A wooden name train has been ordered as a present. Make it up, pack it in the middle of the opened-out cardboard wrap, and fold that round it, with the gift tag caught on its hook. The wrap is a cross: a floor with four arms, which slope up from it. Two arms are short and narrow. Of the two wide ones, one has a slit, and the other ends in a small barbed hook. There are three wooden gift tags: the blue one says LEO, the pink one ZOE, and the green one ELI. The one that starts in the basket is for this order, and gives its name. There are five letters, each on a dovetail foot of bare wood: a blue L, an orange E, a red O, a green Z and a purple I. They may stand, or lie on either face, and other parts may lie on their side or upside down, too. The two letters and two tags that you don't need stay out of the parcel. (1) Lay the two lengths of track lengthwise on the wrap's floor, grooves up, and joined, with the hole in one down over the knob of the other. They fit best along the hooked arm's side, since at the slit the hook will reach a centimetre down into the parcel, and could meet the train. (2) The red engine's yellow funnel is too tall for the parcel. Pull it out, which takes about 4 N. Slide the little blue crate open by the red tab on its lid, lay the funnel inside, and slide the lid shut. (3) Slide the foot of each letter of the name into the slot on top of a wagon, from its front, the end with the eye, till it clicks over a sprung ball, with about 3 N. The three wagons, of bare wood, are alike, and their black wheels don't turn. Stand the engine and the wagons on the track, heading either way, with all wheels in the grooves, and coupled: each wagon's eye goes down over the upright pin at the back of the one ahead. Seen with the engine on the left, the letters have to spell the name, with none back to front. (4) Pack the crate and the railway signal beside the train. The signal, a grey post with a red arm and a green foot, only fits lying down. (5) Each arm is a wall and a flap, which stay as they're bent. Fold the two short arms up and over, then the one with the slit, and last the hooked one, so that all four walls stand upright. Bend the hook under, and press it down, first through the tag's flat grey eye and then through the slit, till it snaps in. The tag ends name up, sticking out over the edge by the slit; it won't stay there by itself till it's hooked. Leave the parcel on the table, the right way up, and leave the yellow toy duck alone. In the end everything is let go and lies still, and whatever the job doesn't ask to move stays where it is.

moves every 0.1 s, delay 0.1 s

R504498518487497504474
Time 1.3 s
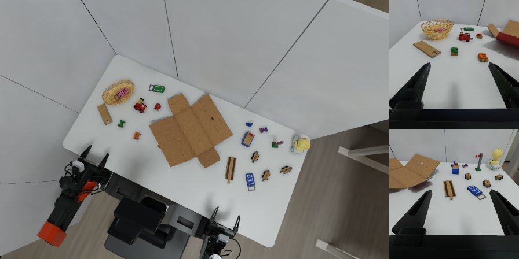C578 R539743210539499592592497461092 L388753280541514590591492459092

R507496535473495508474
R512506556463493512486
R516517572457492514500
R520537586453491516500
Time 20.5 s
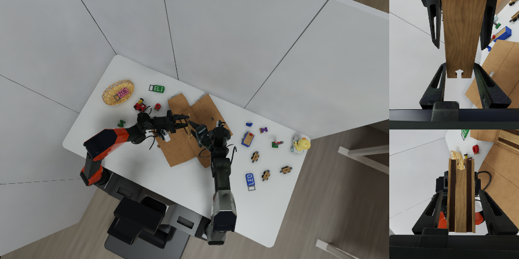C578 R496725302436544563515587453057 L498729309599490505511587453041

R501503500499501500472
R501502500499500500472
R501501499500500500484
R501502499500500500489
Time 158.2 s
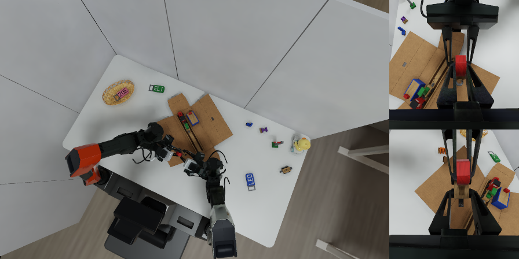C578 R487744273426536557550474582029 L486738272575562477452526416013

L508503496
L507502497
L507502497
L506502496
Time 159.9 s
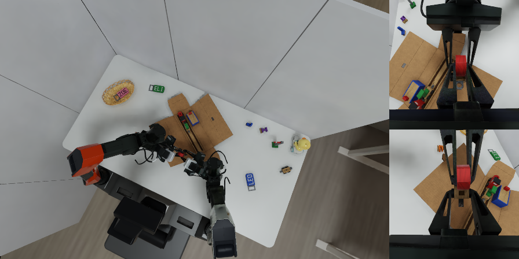C578 R488744273427537557551475582029 L488739272575562478453527416013

R497497500 L506504496
R497496500 L506504496
R497496500 L506503495
R497496500 L506503496
R497496500 L506503496
R497496500 L506503496
R497496500 L507503496
R497496500 L509504496
R497496499 L509504496
R496496499 L508503495
R495495499 L507503495
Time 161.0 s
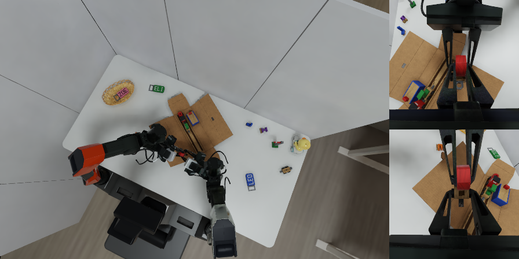C578 R489745273427538557552475582029 L489739272575562478453527416013

R495495499 L507503495
R495495499 L507503495
R495495499 L507503495
R495495499 L507502495
R495495499 L507502495
R495495499 L507503495
R495495499 L508504495
R495495499 L509504496
R495494499 L509504496
R494494499502498501490 L509504495
R494494499502498501490 L508503495
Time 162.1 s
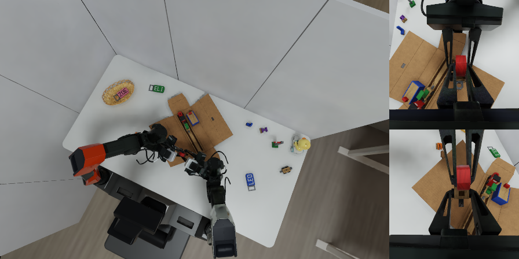C578 R489745273428538558552475582029 L489740272575562478453526416013

R494493499502497501490 L508503495
R494493499502497501490 L508503495
R494492499503497501490 L507502496
R493492499503497501490 L507502496
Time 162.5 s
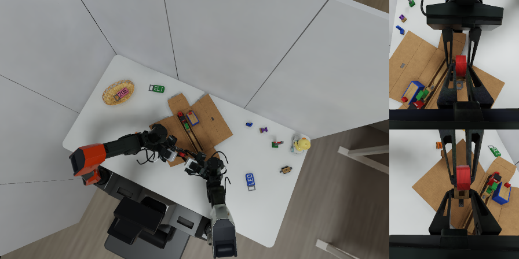C578 R489746273428539557552476582029 L489740272575563478453526416013

R493492499503497502490 L507502496
R494492499503497502490 L508503496
R494492499503497501490 L510504496
R493492499503497501490 L509504496
R493492499503497502490 L509504495
R493492499503497502490 L508503496
R493492499503497501490 L509503496
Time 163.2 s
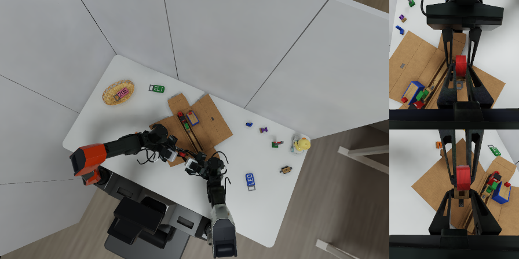C578 R489746273428539558552476582029 L490740272575563478453526416013

R493491499503497501490 L509503496
R492491499503497502490 L508503496
R492491499503497502490 L508502496
R492491499504497502490 L508502496
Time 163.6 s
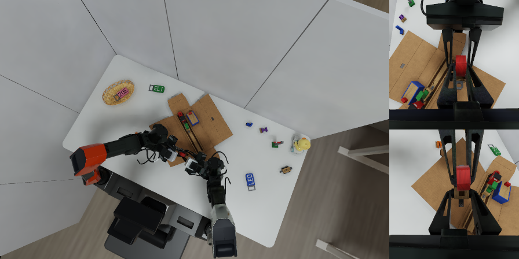C578 R489746273428539558552476582029 L490741272575563478453526416013

R492491499503497502490 L507502496500502499490
R492491499503497501490 L506503497499504499490
R492491499503497501490 L506503497499505500490
R494493499502497501490 L504503498499504500490
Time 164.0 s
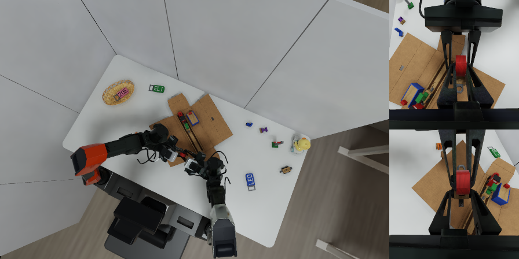C578 R489745274428538558552475582029 L490740272574562475451526417013

R495494498502497501490 L503502499
R495494498502498502490 L503502499499502500490
R495494498502498501490 L504503499
R495495498502497501490 L504503499
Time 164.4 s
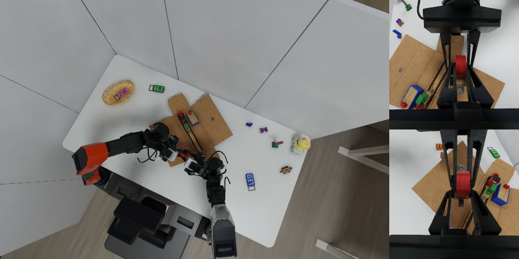C578 R488745274428538558552475582029 L490740272574562473449525418013

R496495498502498501490 L504503499
R496495498 L504503499
R496495498 L504503499
R496495499 L504504499
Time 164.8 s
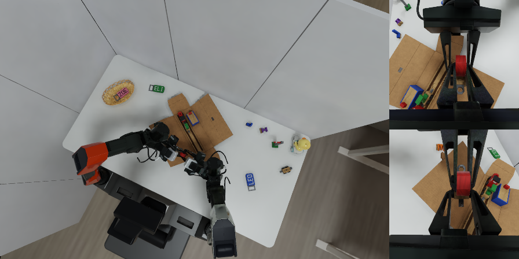C578 R488745274428538558552475582029 L490740272573562473449524418013

R496495498 L504504499
R496495498 L504504499
R496495498 L504504499500501500514
R496495498 L504504499500501500511
R497497499 L503503499501501500507
L502501500
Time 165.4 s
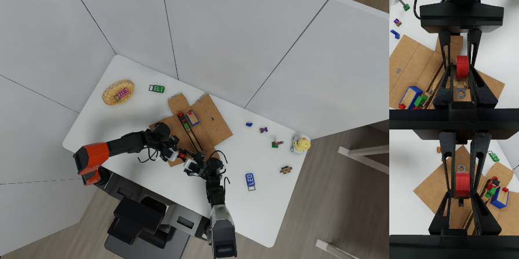C578 R488744273427536557551474582029 L491741271573562472448524418020

L502501500
hold
L491491504
L480481508
L479479509
R504503500 L483482511
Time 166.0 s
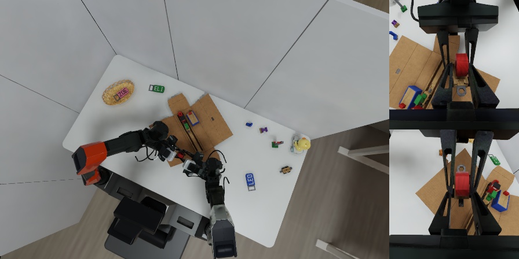C578 R486742273425535556549473583029 L487739271572563470445523419022

R512521517486513498490 L475489531503485500500
R519537533474525497490 L464494552504473502500
R518546539471529496490 L465495548504476502500
R515552538472528496490 L476494533503484500500
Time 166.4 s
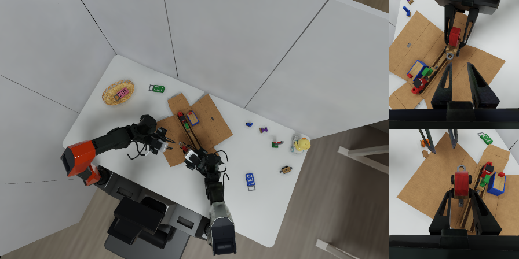C578 R492748282441548565569487571029 L477738284574566487463523410022

R511551533476524495490 L489494516502492500500
R509549530479522494490 L495494508502496499500
R504540519484515496490 L498494504
R500531511489509497490 L498494504
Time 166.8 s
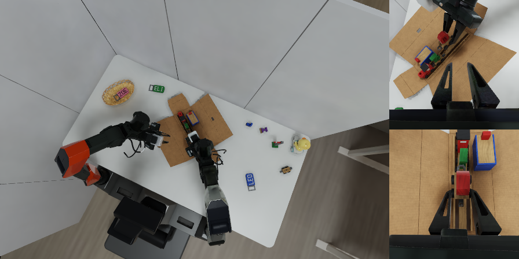C578 R498761295468568566590499544029 L473737289574567494472524407022

R499522503493504498490 L498494503
R498512500497500499490 L498494503
R499508498 L499494503
R499506497 L499497502
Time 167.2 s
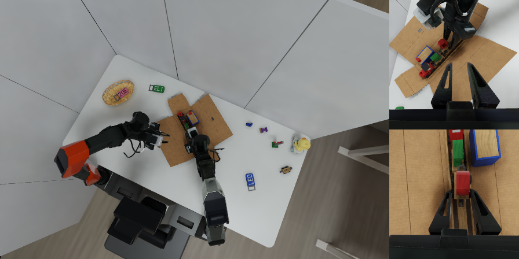C578 R499767298473573563592500539029 L473737289574567495472525407022

R499506497
R499505497
R499504498
R500503499
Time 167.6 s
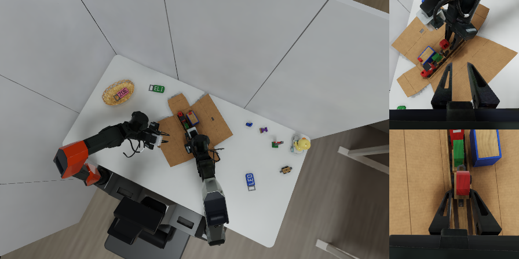C578 R498767297473573563592500539029 L473736290575566496473525407022

R500502499
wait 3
R502507498499494500490
R505513496498487501490
R508513498498490501490
R510510501499495500490
R505504502
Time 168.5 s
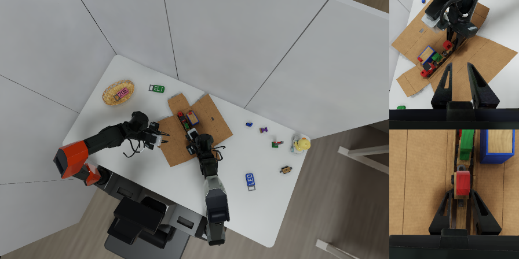C578 R499771296465574557585501552029 L473736290575566496473525407022

R504501502
R502500501
R502498502
R502498502
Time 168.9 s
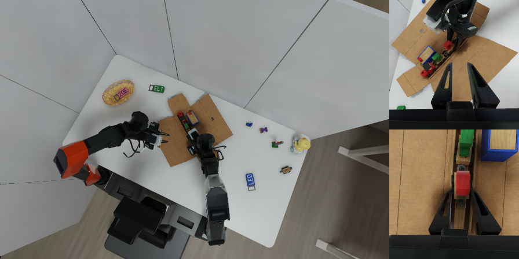C578 R499772296464575556585501553029 L473736290575566496473525407022

R501498502
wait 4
R499501500
R497502500
R497505499
R498507499
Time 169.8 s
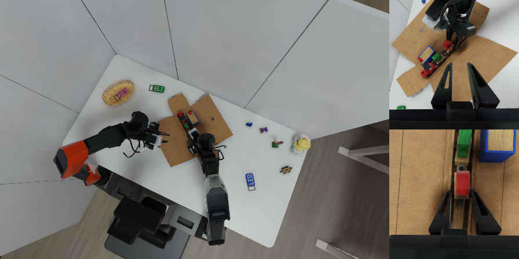C578 R500772297464574557585501553029 L473736290575566496473525407022

R498507498
R498506498
R498505498
R498505498
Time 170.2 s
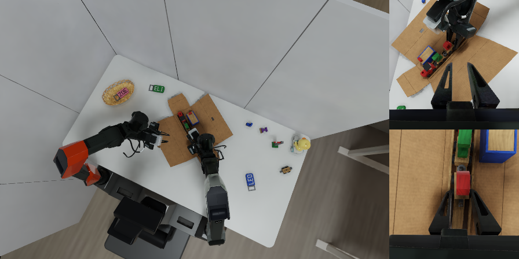C578 R499773297464573557585500553029 L473736290575566496473525407022

R498505498
R498505497
R498505497
R498504498
R498504498
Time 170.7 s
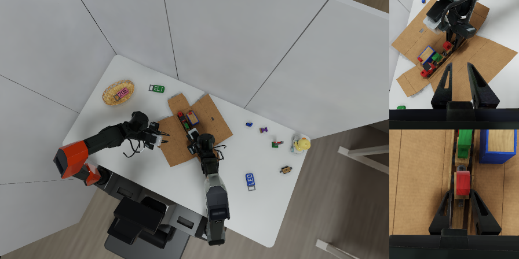C578 R499773297464573558585500553029 L473736290575566496473525407022

R499504498
R499504498
R499504498
R500500500500500500490
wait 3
R500495500
R500489500
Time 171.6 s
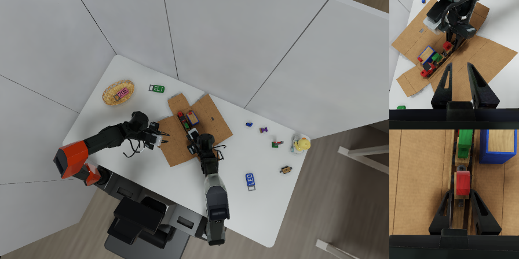C578 R499773297464573558585500553029 L473736290575566496473525407022

R500492500
R501494501
R501494502503500500490
R501493502
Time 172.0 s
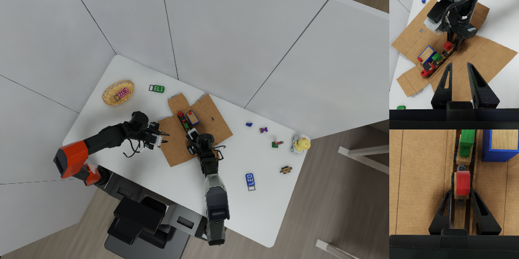C578 R499773296464574556585501553029 L473736290575566496473525407022

R501493502
R501494502
R501494502
R501493502
R501494502
R501495502
R501496502
R501497502
R501498502
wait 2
R500501500
R500503501
R500504501
R500506500
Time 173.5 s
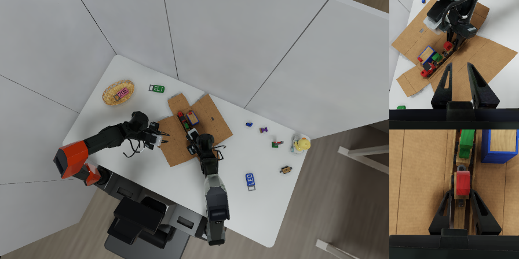C578 R499772297464574557585500553029 L473736290575566496473525407022

R500506500
R500504500
R500504499
R500503499
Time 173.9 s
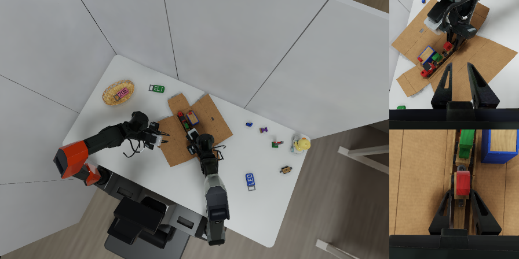C578 R499773297464573558585500553029 L473736290575566496473525407022

R500503499
R500503499
R500503499
R500502499
R500502500
R501502500
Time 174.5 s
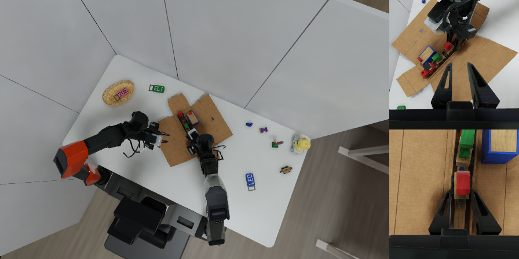C578 R499773297463573558584500554029 L473736290575566496473525407022

R503503499
R503503499
R503503499
R503503499
R503503499
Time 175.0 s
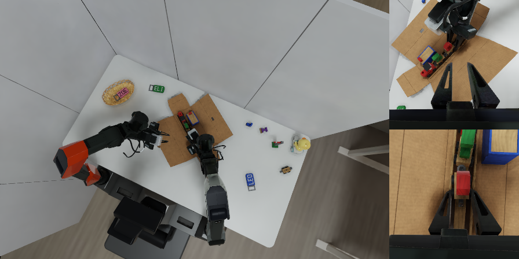C578 R499773297463572558584500554029 L473736290575566496473525407022

R503503499
R503503499
R503503499
R502503499
R501502499
R502502499
R501502499
R501502499
R501502499
R501502499
R501496499
R500490499
R499493499
R497496501
R496496502
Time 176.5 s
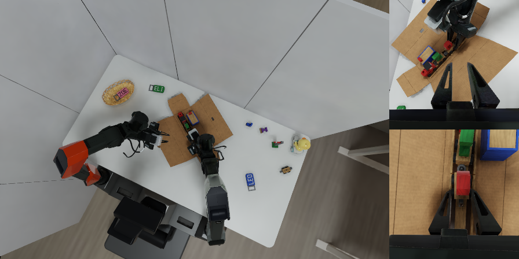C578 R500773296464574557585500553029 L473736290575566496473525407022

R496496502
R496496502
R496496502
R496496501
R496496502
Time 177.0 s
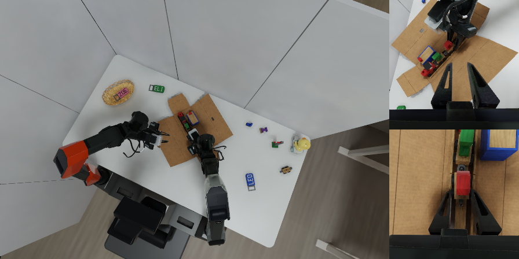C578 R500773296464574557585500553029 L473736290575566496473525407022

R496496502
R496496502
R497496501
R497496501
R497496501
R498496501
R498497501
R498497501
R499497501
R499498501
R500498501
R500498501
hold
R501500501
R502501501
R502502500
R502503500
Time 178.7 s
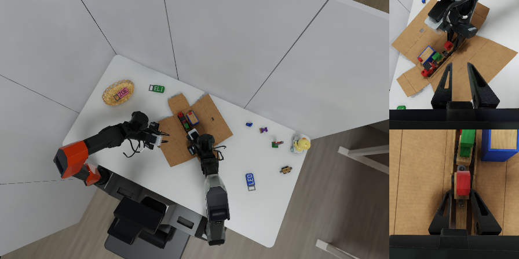C578 R499773296464574557585500553030 L473736290575566496473525407022

R502503501
R502503500
R502502500
R502502500
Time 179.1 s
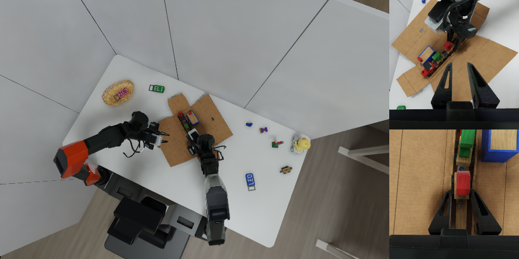C578 R499773296464573557584500554030 L473736290575566496473525407022

R502502500
R502502500
R502502500
R502502500
R501502500
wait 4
R501502499
R501503499
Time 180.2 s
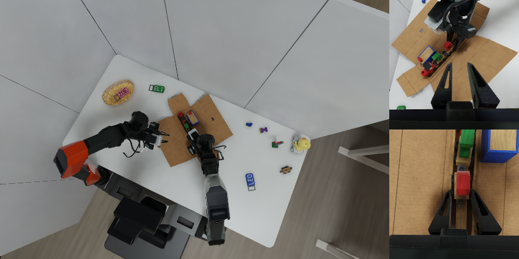C578 R499773297463573558584500554030 L473736290575566496473525407023

R501502499
R501502499
R501502498
R501502498
R501502498
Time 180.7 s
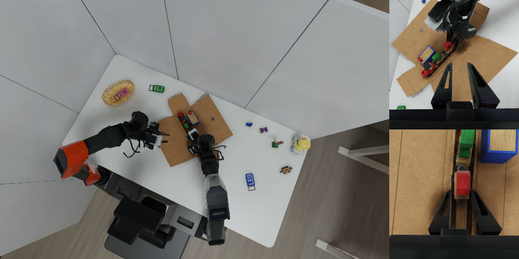C578 R499773297463573558584500554030 L473736290575566496473525407023

R501502499
R501502499
R501502499
R501502499
R501502499
hold
R501502499
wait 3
R500501499499500500514
R500501499499500500510
R501501499499501500506
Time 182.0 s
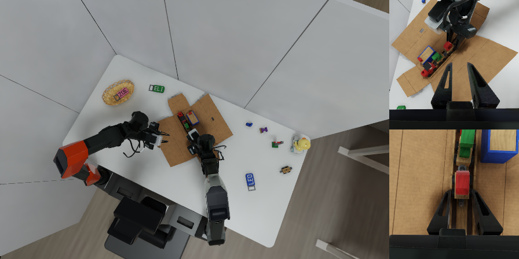C578 R499773297463573558584500554035 L473736290575566496473525407023

hold
hold
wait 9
R502496501
R502490501
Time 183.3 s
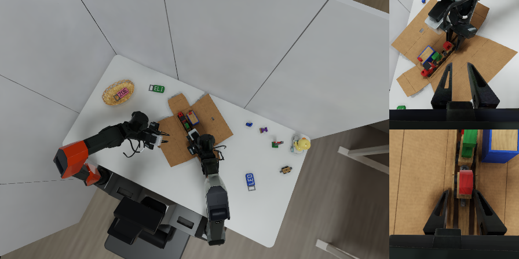C578 R499773296463573557584500554038 L473736290575566496473525407023

R502489502
R502488503
R502479502504500501500 L485499504491488506527
R503470499504500501500 L470499508483476511527
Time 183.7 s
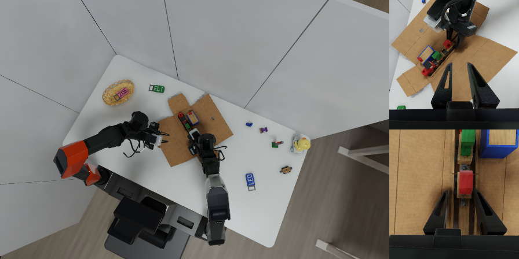C578 R501773295464576555585502553038 L472737290574568497476522405029

R515459495505504500500 L465504510482472513515
R526449493508507499500 L466513510482472515500
R530449494510509499500 L466522509481473517500
R529454494510510499500 L467525510481473517500
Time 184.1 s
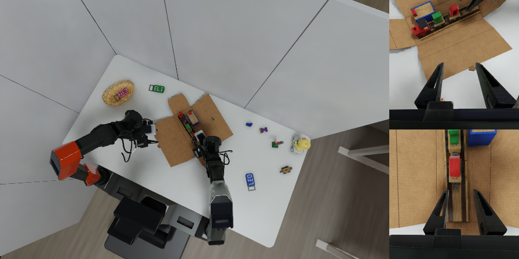C578 R509766291470578556588501547038 L458740293559581504514494401049

R519464496508508500500 L467528510482472519500
R510471498508505500500 L468529509483472520500
R502478502507501501500 L469529508483473520500
R498482504506500501500 L468529509484474521500
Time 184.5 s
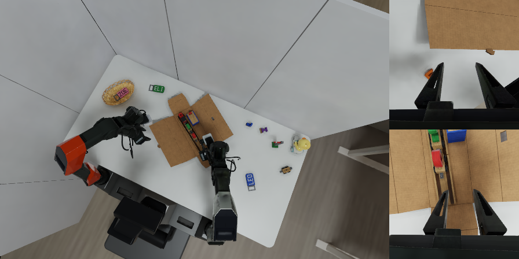C578 R517759287478576561593497537038 L444751296535594500556479419049

R497484506506499501500 L468528509484474523500
R496485507506499501500 L470527508485475524500
R496486506505499501500 L475524508487479522500
R495486506505499501500 L478522507488483519500
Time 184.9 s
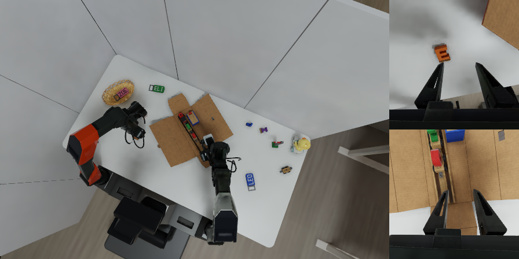C578 R517759287478576561593497537038 L432761299506599487586488450049

R496488505504499501500 L485515504492489514500
R497491504503499501500 L490510502494493510500
R498495502 L496505501497497504500
R499498501 L499502501
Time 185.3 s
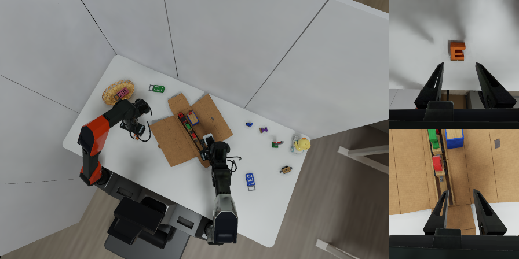C578 R517756288477574563593497537038 L426767300491597475593499464049

hold
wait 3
L499507496500502500500
L498513492501503500500
L497515491
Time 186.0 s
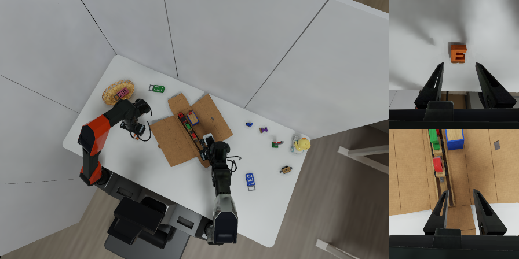C578 R517756289477573564593497537038 L426769300491597476593500464049

L498513493
L498513496
L498513497
L499510497
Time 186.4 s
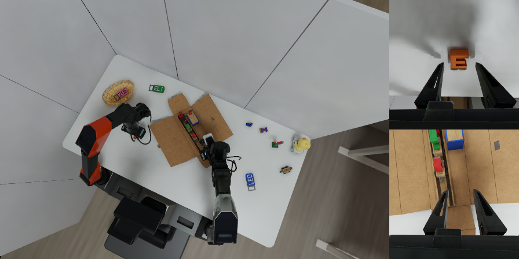C578 R517756289477573564593497537038 L425774298491597476593500463049

L499507498
L500504499
hold
hold
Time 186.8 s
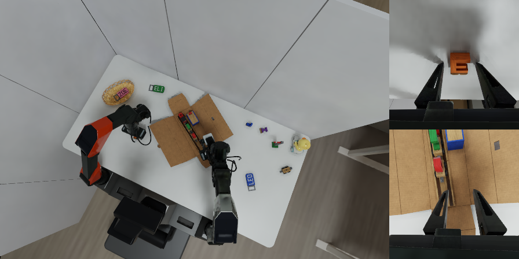C578 R517756289477573564593497537038 L425776297491597476593500463049

hold
L500500499500501501464
L500500499500501501464
L500500500500500500478
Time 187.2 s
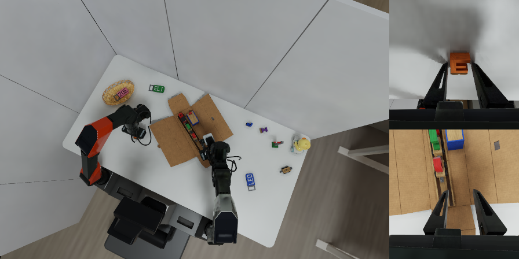C578 R517756289477573564593497537038 L425776297491597477593500462030

L500500500499500500490
L500499500499500500490
L500500499500500500490
hold
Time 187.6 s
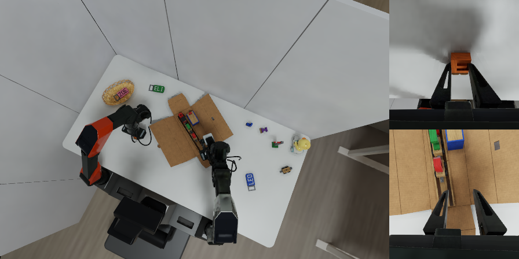C578 R517755289477573564593497537038 L425776297490597476593500462025

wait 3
L500487501
L501474503
L504468505509501496490
L505468506518503493490
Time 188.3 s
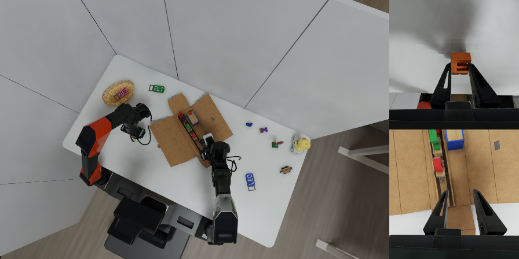C578 R517755289477573564593497537038 L425771298490597477592501462025

L505483504528505491490
L505499503533505491490
L503507498534504492490
L502508497534503492490
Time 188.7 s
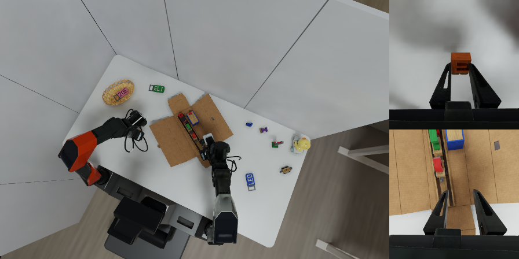C578 R517755289477573564593497537038 L427766302501598518591507459025

L502505496533501491490
L502504497532499490490
L503501497530498488490
L503500497528496488490
